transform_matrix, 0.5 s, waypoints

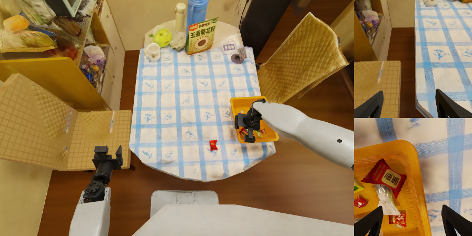R 479 -279 113, 1 -1 -100, 13 99 -1, 67. L 348 344 188, 89 0 -47, 0 -100 0, 61. Base. Head 0 66. Camera 161 59 959, 40 0 -92, 0 -100 0
right matrix: -0.992 0.127 0.008 0.479 0.127 0.992 -0.014 -0.279 -0.009 -0.013 -1.000 0.113; gripper: 0.067
left matrix: 0.465 0.003 0.885 0.348 0.001 -1.000 0.003 0.344 0.885 0.000 -0.465 0.188; gripper: 0.061
base: 0.000 0.000 0.000
head: 0.000 1.158

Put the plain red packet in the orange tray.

right matrix: -1.000 -0.014 0.006 0.412 -0.014 1.000 -0.003 -0.149 -0.006 -0.003 -1.000 0.072; gripper: 0.068
left matrix: 0.465 0.002 0.886 0.348 0.000 -1.000 0.002 0.344 0.886 -0.001 -0.465 0.188
head: 0.000 1.160
